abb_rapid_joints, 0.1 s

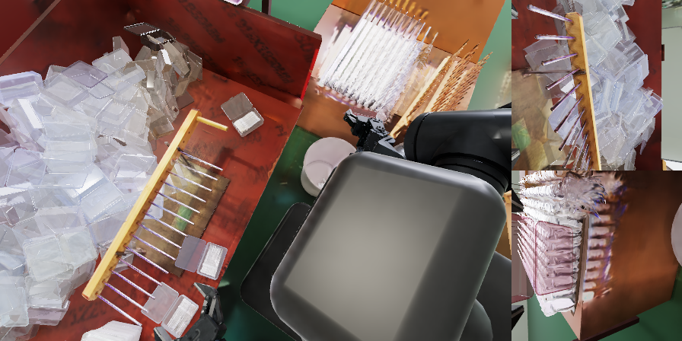R joints 50 -41 14 -97 102 42 49, 107 -546 -91, 31 -72 -63, 94 35 6, 86. L joints 71 12 6 -150 9 5 0, 255 224 166, 95 -14 -27, -14 -99 0, 107. Camera 171 38 798, 15 -22 -96, -83 -55 0
T_ROB_R: MoveAbsJ [49.9,-40.9,13.8,-96.9,101.8,41.9,48.5], vmax, fine, tool0;
T_ROB_R: g_MoveTo 86.1;
T_ROB_L: MoveAbsJ [70.7,12.3,5.5,-150.4,9.0,4.7,-0.4], vmax, fine, tool0;
T_ROB_L: g_MoveTo 106.6;

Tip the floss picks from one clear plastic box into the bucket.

T_ROB_R: MoveAbsJ [58.8,-45.8,6.1,-115.2,86.6,39.1,52.5], vmax, fine, tool0;
T_ROB_R: g_MoveTo 72.0;
